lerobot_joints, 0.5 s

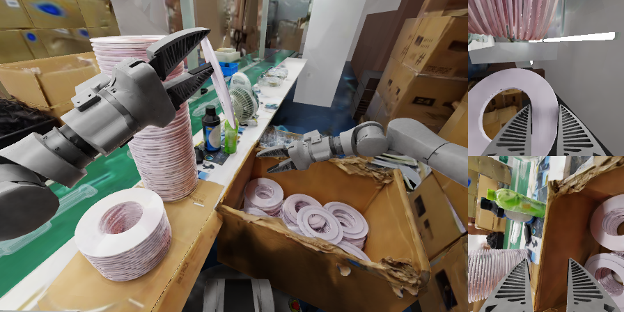R joints -24 -60 -51 -82 142 -53 -17, 455 -100 97, 35 76 -55, -8 -56 -82, 75. L joints 145 70 -58 -159 -156 -11 -21, 271 78 493, 70 -62 35, -34 15 93, 51. Base. Camera -113 25 543, 81 -1 -59, 0 -100 2
{"right_j1.pos": -23.7, "right_j2.pos": -60.1, "right_j3.pos": -51.2, "right_j4.pos": -82.2, "right_j5.pos": 141.7, "right_j6.pos": -53.2, "right_j7.pos": -16.6, "right_grip.pos": 63, "left_j1.pos": 145.5, "left_j2.pos": 69.6, "left_j3.pos": -58.4, "left_j4.pos": -158.7, "left_j5.pos": -155.6, "left_j6.pos": -11.1, "left_j7.pos": -21.3, "left_grip.pos": 42, "forward.pos": 0.0, "left.pos": 0.0, "turn_left.pos": 0.0}

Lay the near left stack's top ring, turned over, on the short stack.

{"right_j1.pos": -17.9, "right_j2.pos": -60.6, "right_j3.pos": -70.2, "right_j4.pos": -68.0, "right_j5.pos": 145.7, "right_j6.pos": -48.2, "right_j7.pos": -35.5, "right_grip.pos": 63, "left_j1.pos": 145.5, "left_j2.pos": 69.6, "left_j3.pos": -58.4, "left_j4.pos": -158.7, "left_j5.pos": -155.6, "left_j6.pos": -11.1, "left_j7.pos": -21.3, "left_grip.pos": 34, "forward.pos": 0.0, "left.pos": 0.1, "turn_left.pos": 0.0}
